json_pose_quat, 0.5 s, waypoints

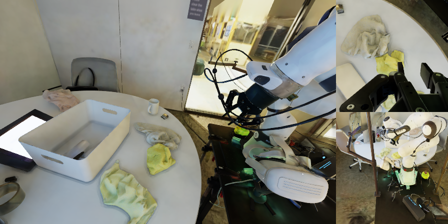R 258 109 345, 28 -31 -91, -65 64 -41, 32. Camera 454 548 594, 5 -85 -53, -98 -15 14
{"arm": {"position": [0.258, 0.109, 0.345], "rotation": [0.072, -0.374, 0.903, -0.199], "gripper": 0.032}}

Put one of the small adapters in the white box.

{"arm": {"position": [0.085, 0.174, 0.357], "rotation": [-0.006, -0.523, 0.838, -0.157], "gripper": 0.031}}
